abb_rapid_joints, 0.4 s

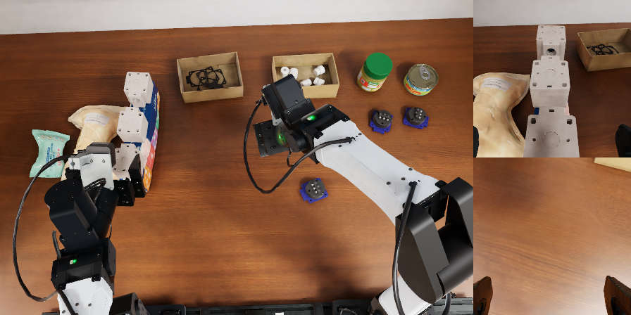R joints 29 103 73 -36 5 13, 377 -55 118, 41 14 -90, 25 -97 -3, 74. L joints 13 48 20 2 14 7, 303 275 183, 91 -5 -42, -5 -100 0, 88. Camera 19 37 900, 36 0 -93, -3 -100 -1
T_ROB_R: MoveAbsJ [29.4,102.8,73.2,-35.6,4.6,13.3], vmax, fine, tool0;
T_ROB_R: g_MoveTo 74.5;
T_ROB_L: MoveAbsJ [12.5,47.6,19.9,1.6,14.2,7.2], vmax, fine, tool0;
T_ROB_L: g_MoveTo 88.5;

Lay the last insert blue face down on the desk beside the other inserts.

T_ROB_R: MoveAbsJ [26.3,90.4,62.4,-43.3,3.8,13.6], vmax, fine, tool0;
T_ROB_R: g_MoveTo 74.8;
T_ROB_L: g_MoveTo 89.4;
